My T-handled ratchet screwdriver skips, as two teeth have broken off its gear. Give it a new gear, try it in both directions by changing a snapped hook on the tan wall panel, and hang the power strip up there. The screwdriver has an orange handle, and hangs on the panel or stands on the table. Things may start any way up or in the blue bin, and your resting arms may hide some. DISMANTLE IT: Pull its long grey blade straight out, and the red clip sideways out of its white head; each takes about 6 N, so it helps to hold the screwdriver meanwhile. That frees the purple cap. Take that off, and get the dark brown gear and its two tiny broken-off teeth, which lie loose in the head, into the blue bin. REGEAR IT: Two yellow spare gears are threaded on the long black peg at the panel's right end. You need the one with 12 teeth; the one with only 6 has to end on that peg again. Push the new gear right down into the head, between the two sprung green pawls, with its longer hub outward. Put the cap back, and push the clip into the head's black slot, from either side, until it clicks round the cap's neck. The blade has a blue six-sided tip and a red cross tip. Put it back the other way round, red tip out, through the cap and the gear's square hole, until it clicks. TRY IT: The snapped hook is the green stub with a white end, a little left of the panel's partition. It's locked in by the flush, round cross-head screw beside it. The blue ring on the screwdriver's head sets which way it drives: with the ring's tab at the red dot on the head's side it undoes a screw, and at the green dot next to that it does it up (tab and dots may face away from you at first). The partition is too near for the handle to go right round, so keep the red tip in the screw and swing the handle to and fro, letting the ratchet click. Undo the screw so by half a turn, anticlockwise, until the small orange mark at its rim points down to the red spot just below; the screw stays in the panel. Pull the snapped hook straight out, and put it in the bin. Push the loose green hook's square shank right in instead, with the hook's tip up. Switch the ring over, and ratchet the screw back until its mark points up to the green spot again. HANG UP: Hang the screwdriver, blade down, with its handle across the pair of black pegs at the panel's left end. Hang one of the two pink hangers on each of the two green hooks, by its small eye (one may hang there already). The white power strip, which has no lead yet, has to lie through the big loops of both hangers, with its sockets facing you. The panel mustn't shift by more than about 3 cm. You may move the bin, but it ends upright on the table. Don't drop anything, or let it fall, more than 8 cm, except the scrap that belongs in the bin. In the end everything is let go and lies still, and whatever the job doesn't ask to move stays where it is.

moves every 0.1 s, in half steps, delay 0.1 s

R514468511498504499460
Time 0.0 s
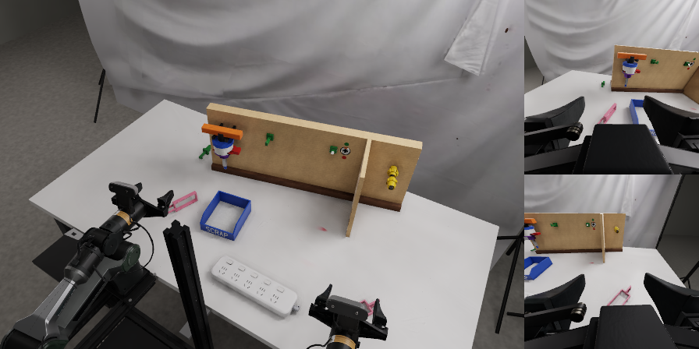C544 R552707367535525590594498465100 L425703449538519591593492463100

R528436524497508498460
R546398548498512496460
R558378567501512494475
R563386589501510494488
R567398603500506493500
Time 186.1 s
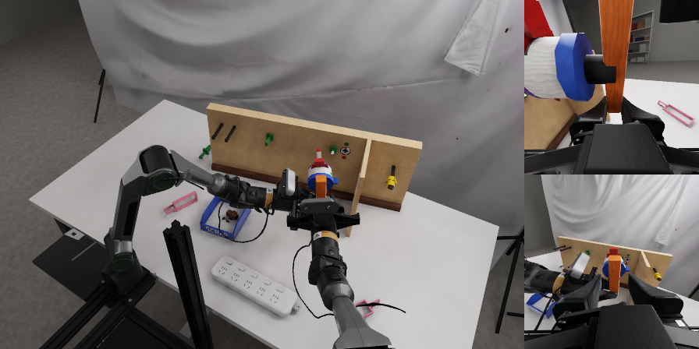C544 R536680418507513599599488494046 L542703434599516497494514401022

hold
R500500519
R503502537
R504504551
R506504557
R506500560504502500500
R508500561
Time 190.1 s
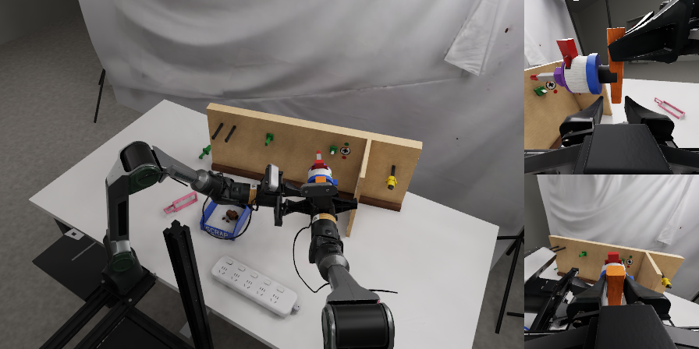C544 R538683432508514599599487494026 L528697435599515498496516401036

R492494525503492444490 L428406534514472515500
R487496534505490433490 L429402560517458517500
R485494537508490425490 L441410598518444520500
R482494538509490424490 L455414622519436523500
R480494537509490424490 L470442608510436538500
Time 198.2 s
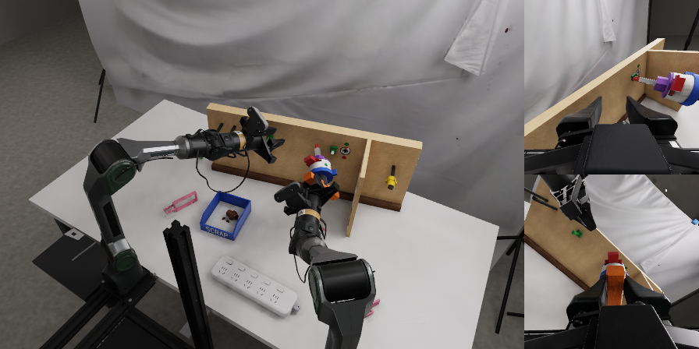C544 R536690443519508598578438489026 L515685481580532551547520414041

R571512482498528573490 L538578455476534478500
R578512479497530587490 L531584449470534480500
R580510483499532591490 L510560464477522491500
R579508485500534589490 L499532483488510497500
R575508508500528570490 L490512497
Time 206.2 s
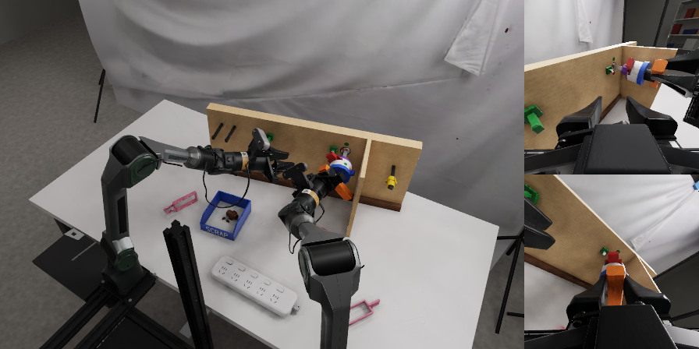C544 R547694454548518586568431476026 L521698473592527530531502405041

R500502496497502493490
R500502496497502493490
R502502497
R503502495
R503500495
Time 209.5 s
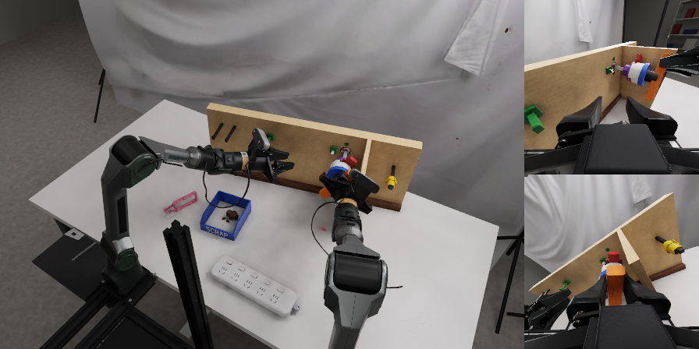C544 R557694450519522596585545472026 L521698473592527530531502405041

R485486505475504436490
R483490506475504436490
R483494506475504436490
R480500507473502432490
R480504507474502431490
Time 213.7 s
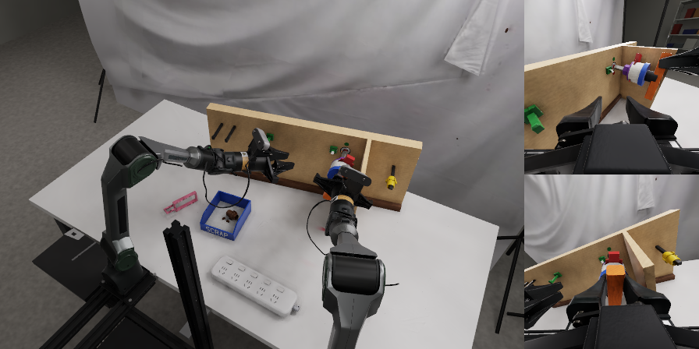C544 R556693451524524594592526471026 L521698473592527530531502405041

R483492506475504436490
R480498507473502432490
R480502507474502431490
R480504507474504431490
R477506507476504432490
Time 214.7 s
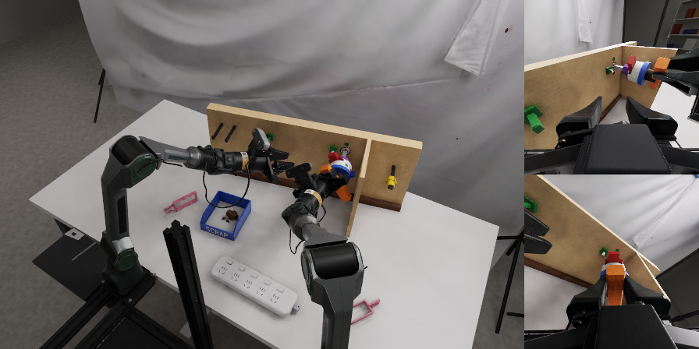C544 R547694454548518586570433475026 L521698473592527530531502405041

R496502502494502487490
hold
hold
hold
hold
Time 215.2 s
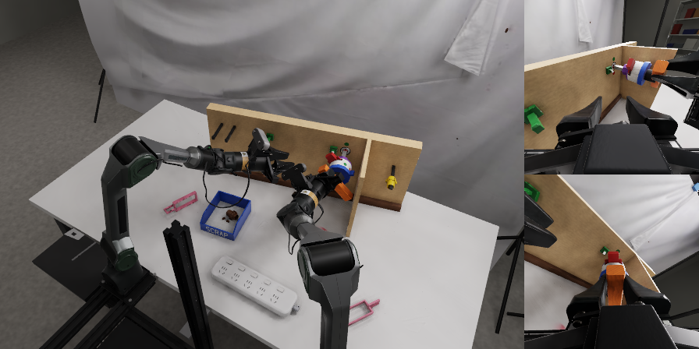C544 R546695454549518585567430476026 L521698473592527530531502405041

R503498499500498500490
R505498499502498504490
R504498498504498509490
R507496497505496515490
R507494497504496516490
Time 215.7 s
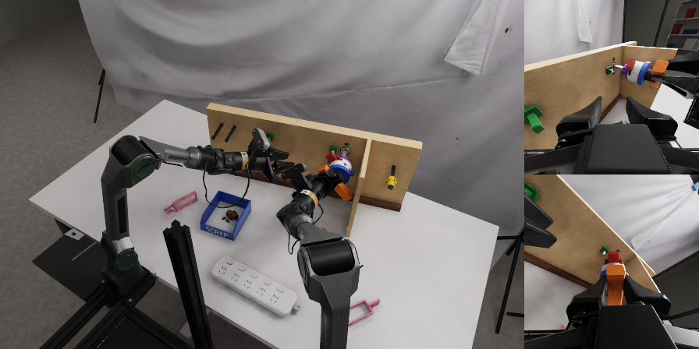C544 R547694454549518585568431476026 L521698473592527530531502405041

R508494498506496517490
R505496499505496515490
R503496499505498515490
R501496498504498512490
R500496500504498512490
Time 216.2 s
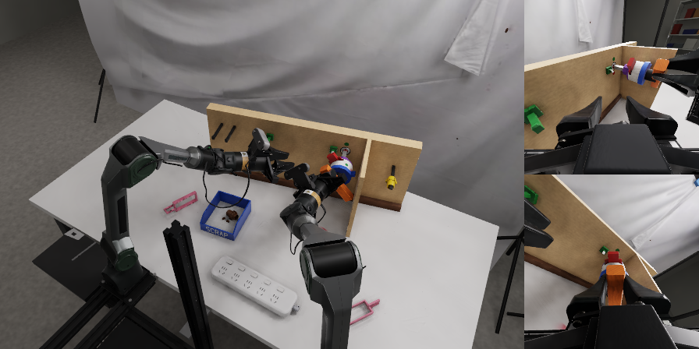C544 R547694453548519586570432476026 L521698473592527530531502405041

R500494500504498512490
R500496500504498509490
hold
hold
hold
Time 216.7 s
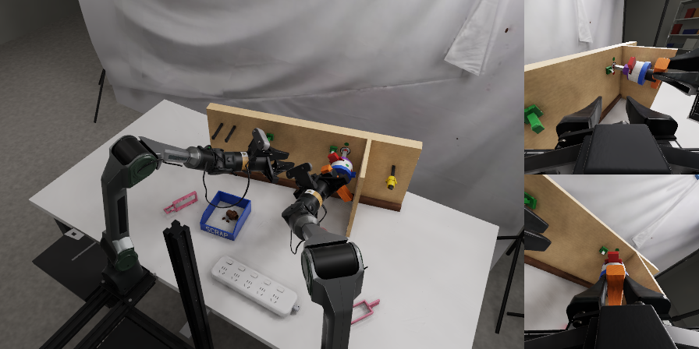C544 R548694453546520586573437475026 L521698473592527530531502405041

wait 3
R496500495
R493500489
R493500484
R492500481
R492500486
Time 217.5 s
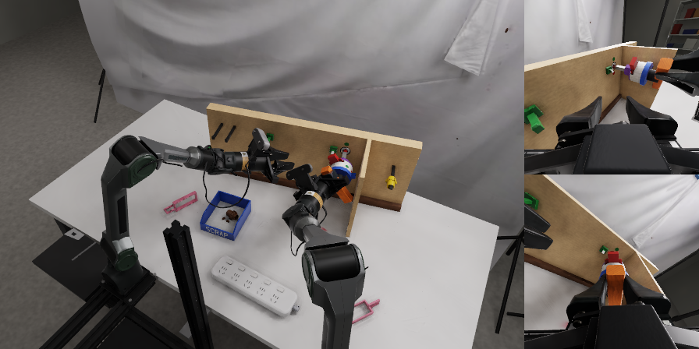C544 R548694452546520586574437476026 L521698473592527530531502405041

R494498487
R492496486
R494496487
R496494491
R498494496
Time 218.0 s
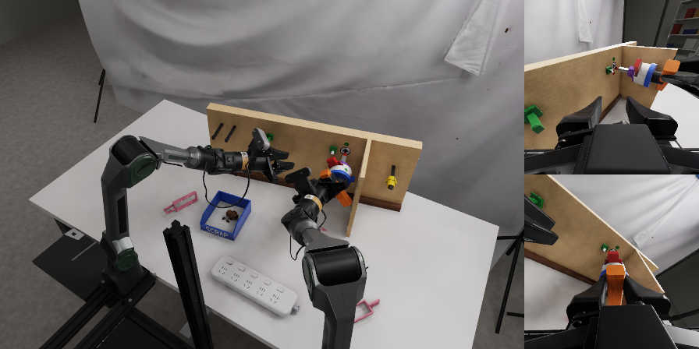C544 R547695449545521587574437477026 L521698473592527530531502405041

R499496497
R498496499
R498496499
hold
hold
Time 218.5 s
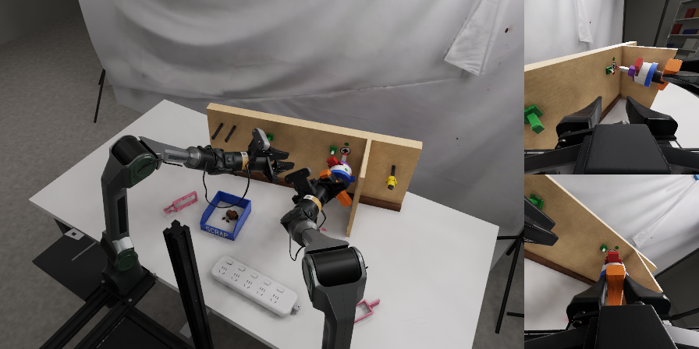C544 R547694449546520587573437476026 L521698473592527530531502405041

hold
hold
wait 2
R498500476503498511490 L496498495486496489500
R496500453506498525490 L493496489472492481500
R495498434509498540490 L497490486453486469500
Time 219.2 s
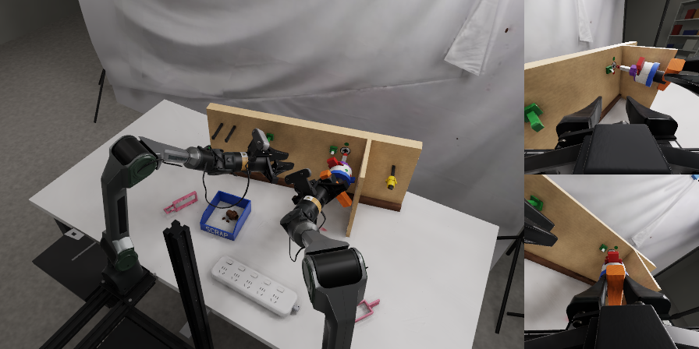C544 R547694445546520586576441474026 L520698473592526530532496406041

R493494430508496549490 L501484487443482463500
R491498429507496558490 L515482490437482457500
R490504431506496564490 L525482497435482456500
R493536433503498565490 L537488504433482455500
R494564436502500562490 L543496510432484457500
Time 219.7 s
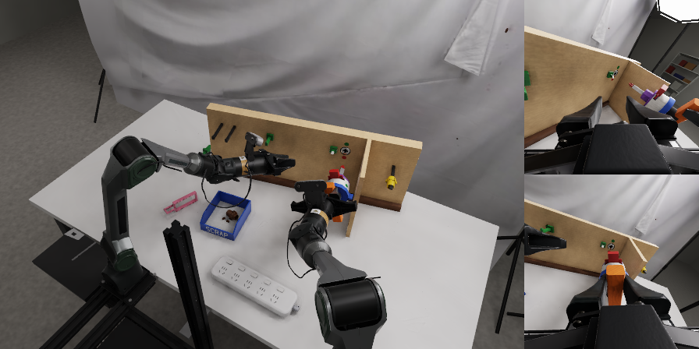C544 R545692430536529589592476471026 L522696472592516535538450422041

R491582448498500550490 L547498514433484455500
R489584461496498537490 L548498517434484454500
R489554479498498520490 L550500521434484454500
R493526491499498509490 L552500522434484454500
R498510499 L561504527434484454500
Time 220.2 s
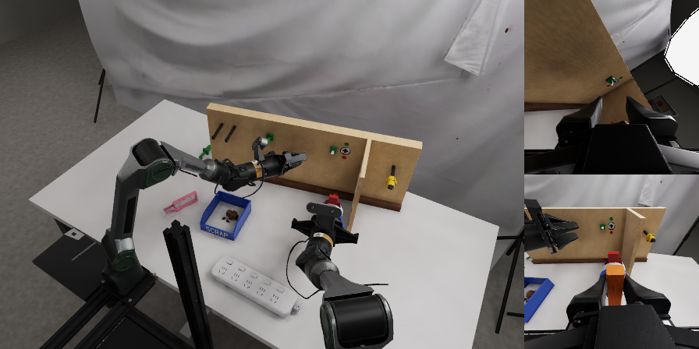C544 R544704422529537588595500469026 L531698476590506542525412460041

R500506500 L569506532436484455500
R502508501 L570508531445486460500
R503508499 L568510527452490464500
R503508499 L545512515468494479500
R503508499 L524512507485498491500
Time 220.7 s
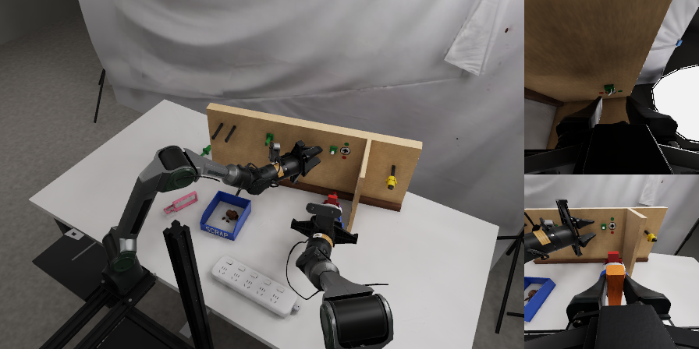C544 R544704422529537588595499469026 L544700482586499550501400496041

R500506500 L509508501495500497500
R500504500 L505506499
L505504499
L505504499
L504502500
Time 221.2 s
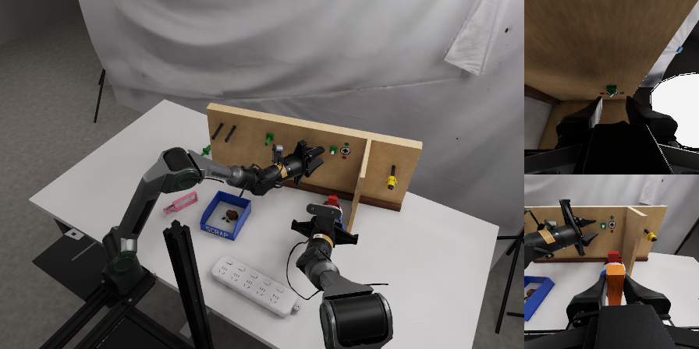C544 R544705422529538588595499469026 L545701482586500551501400498041

hold
hold
hold
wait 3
L519500507
L539502516
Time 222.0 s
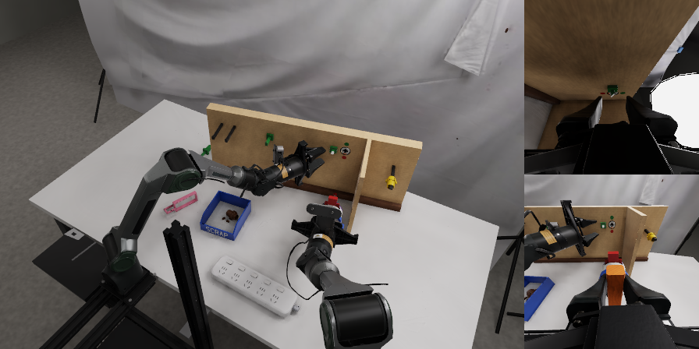C544 R544705422529538588595499469026 L546701483586499550500400498041

L551504524
L555508528
L534510521499498506500
L514510511499498506500
L502510504
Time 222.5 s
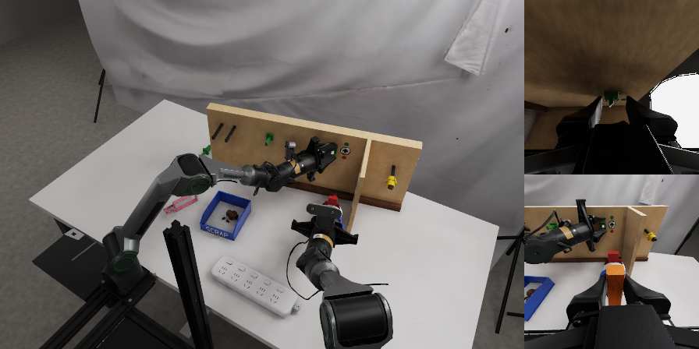C544 R544705422529538588595499469026 L555701487586498551499400498041

L501508503
L502506501
L500506500
L500504500
hold
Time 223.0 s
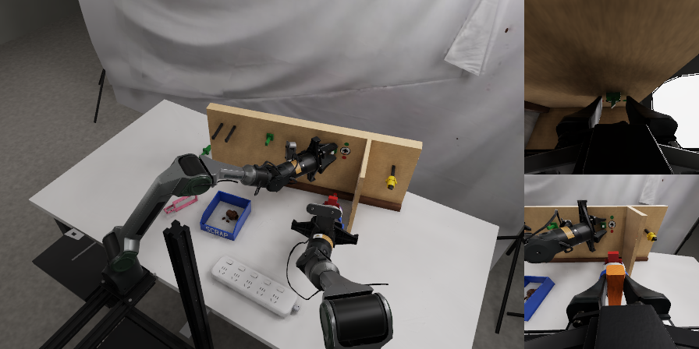C544 R544705422529538588595499470026 L555702487586499551500400498041

hold
hold
hold
L500498500500500500460
L500498500500500500460
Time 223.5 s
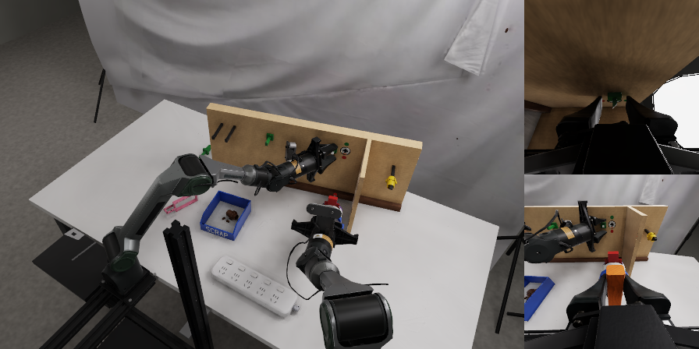C544 R544705422529538588595499470026 L555702487586500551501400498026

L500498500500500500474
L500500500500500500480
L500500500500500500480
L500500500500500500480
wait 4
L494502487
L490502473
L492502474
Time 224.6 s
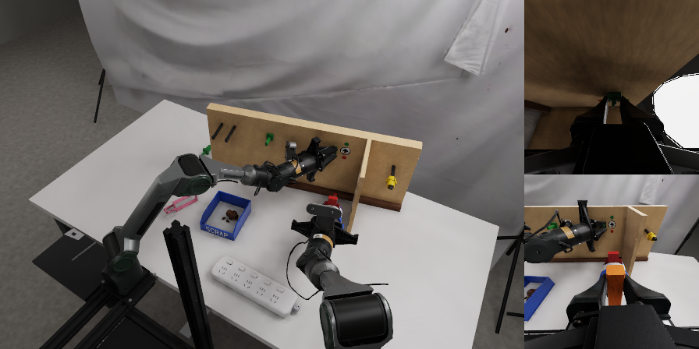C544 R544705422529538588595499470026 L555702486586500551501400498021

L490502473
L490502473
L490502471
L493502480
L494502483
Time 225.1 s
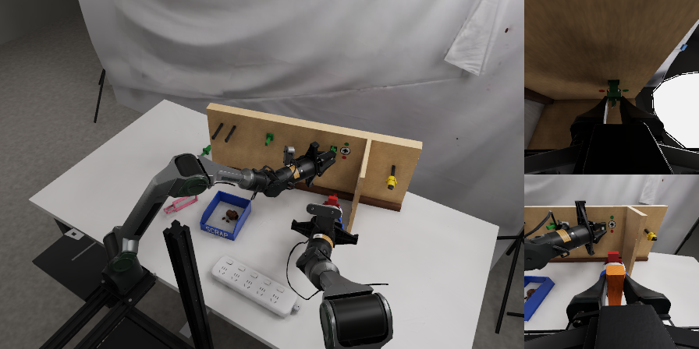C544 R544705422529538588595499470026 L553702481586500551501400498021

L494502483
L492502481
L491498480
L491490483
L493484489
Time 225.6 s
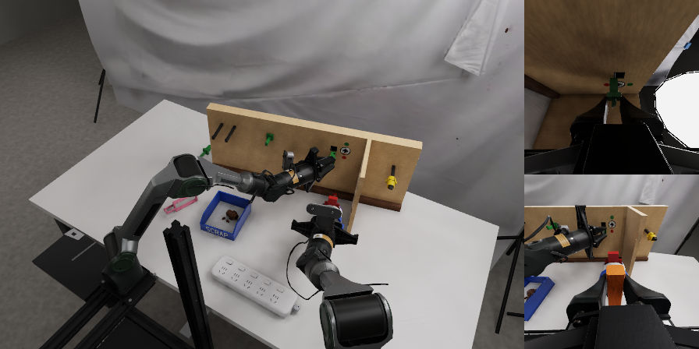C544 R544705422529538588595499470026 L553704477586502550503400499021

L494484494
L496486500
L496488500
L496488500
L496488500
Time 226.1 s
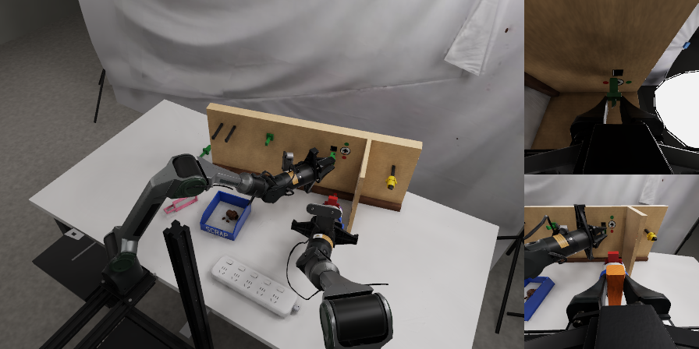C544 R544705422529538588595499470026 L552703476586502550502400499021

L497490501
L497494501
hold
hold
hold
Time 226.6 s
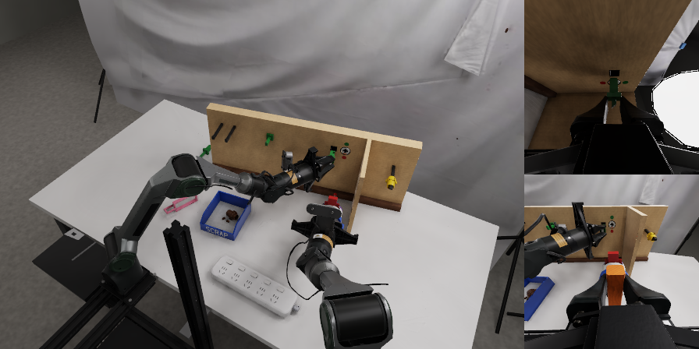C544 R544705422529538588595499470026 L552702476586500551501400498021

hold
L469498493490502513490
L438498486480502525490
L399514477468502542490
L374532476461502554490
L358558476457500560490
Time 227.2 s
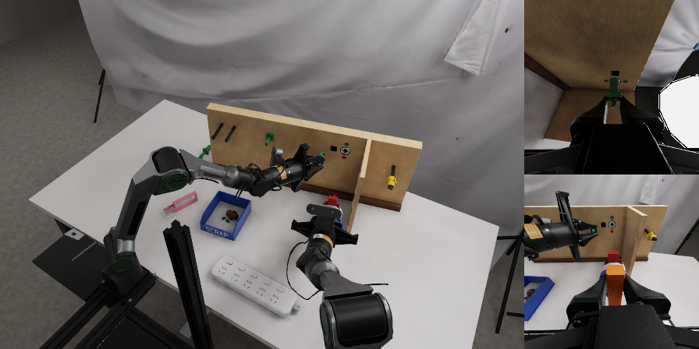C544 R544705422529538588595499470026 L538701472585521548518402512021

L354574475456496562490
L352582474459492561490
L349580472461490561490
L346574468463488557490
L342568468466484557490
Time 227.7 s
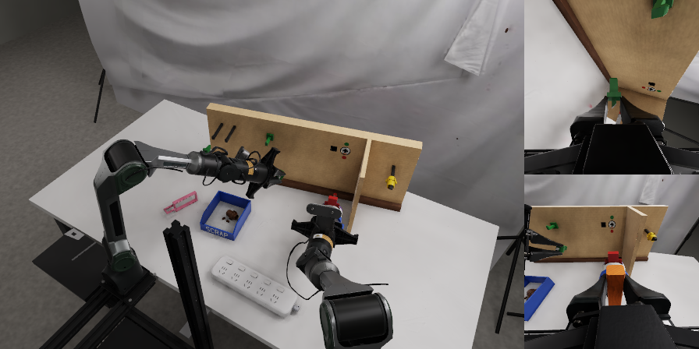C544 R544705422529538588595499470026 L507713466566564540552423538021

L345574467467482555490
L346582468468480558490
L363592472471480552490
L377596475473480549490
L416594485481486535490
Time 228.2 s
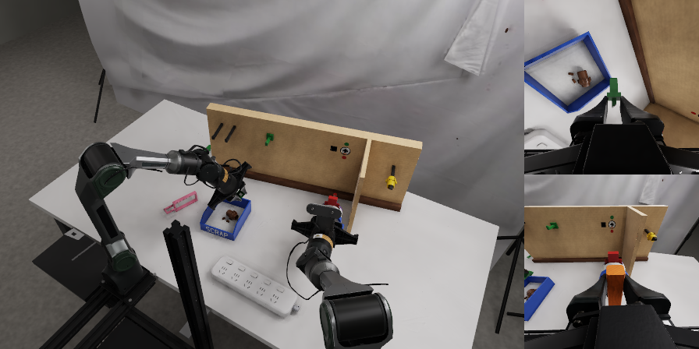C544 R544705422529538588595499470026 L479727459535588531568453557021

L449592492488490523490
L473566495493494515490
L487538499496496507490
L492518502
L493514500
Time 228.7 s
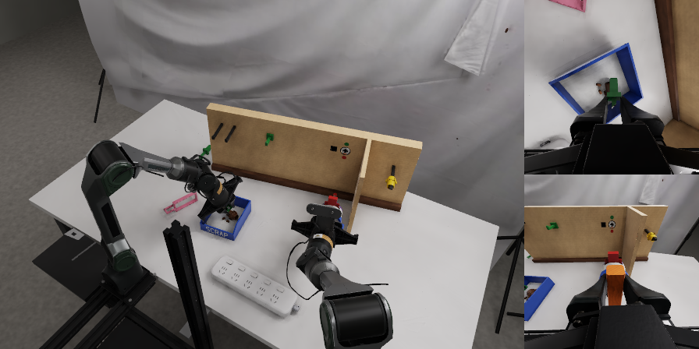C544 R544705422529538588595499470026 L473736458527592528569461561021

L491514499497498505490
L491514499497498505490
L491512499
L493508500
L496504500
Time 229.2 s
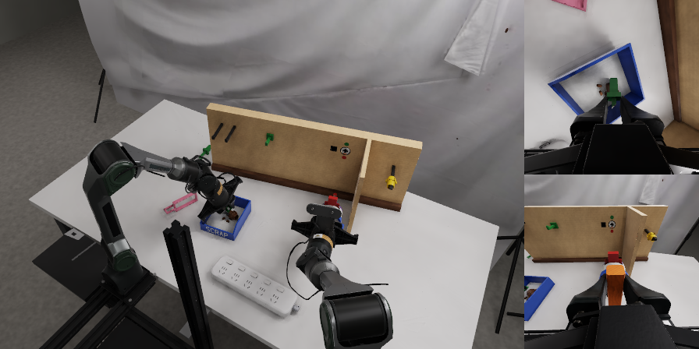C544 R544705422529538588595499470026 L473738458526593527569462562021

hold
hold
hold
L498500499499500502521
L498500499499500502521
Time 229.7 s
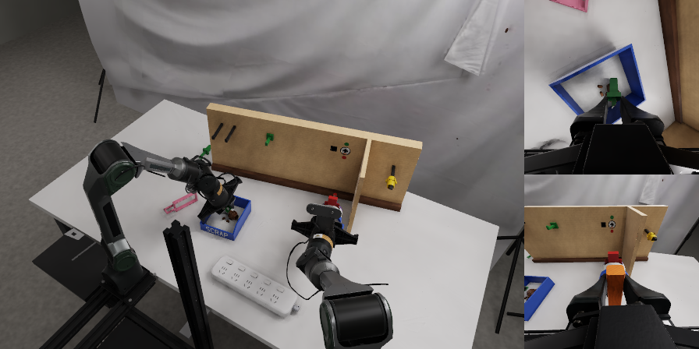C544 R544705422529538588595499470026 L472738458525593527569463562023

L500500500500500500517
hold
hold
hold
hold
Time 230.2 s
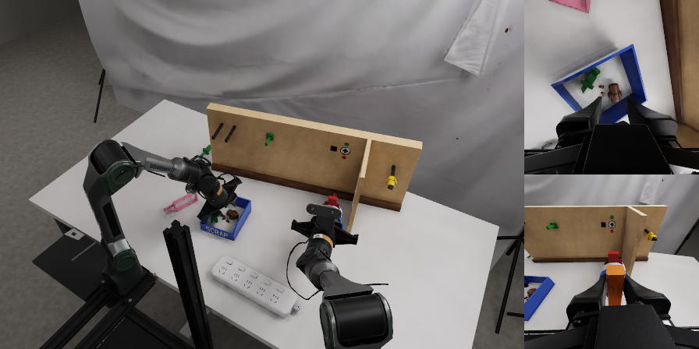C544 R544705422529538588595499470026 L472738458525593527569463562041

L502464501
L500428500
L482408515502504501500
L461404526500508504500
L421420546500520507488
L395430558502530508488
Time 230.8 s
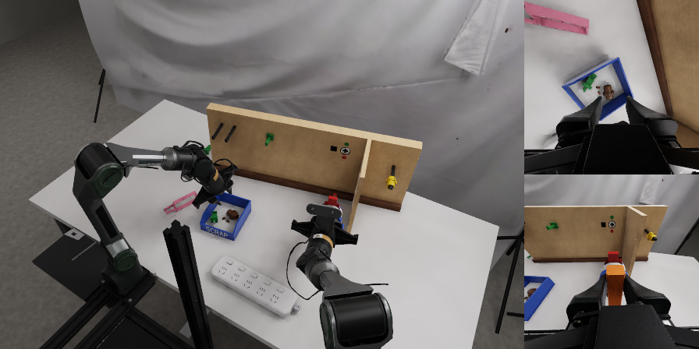C544 R544705422529538588595499470026 L468725462523593527571464561038

L385438571509546508493
L387440579513558505500
L411452594520568505500
L433464604526574504500
L453486617529574506500
